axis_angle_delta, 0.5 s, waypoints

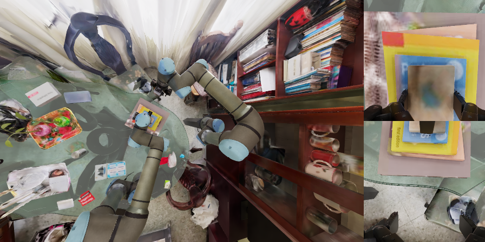R 498 -188 198, -7 15 -99, 90 43 0, 87. L 398 18 94, 0 0 -100, 40 -92 0, 64. Camera 367 -52 996, -17 -16 -97, -59 -77 23

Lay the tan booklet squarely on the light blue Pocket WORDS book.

right position: 0.0 0.0 0.0; rotation: 0.51 0.85 -0.14 0.1; gripper: 8.8
left position: 0.0 0.0 -0.4; rotation: 0.72 0.41 -0.56 0.1; gripper: 4.8
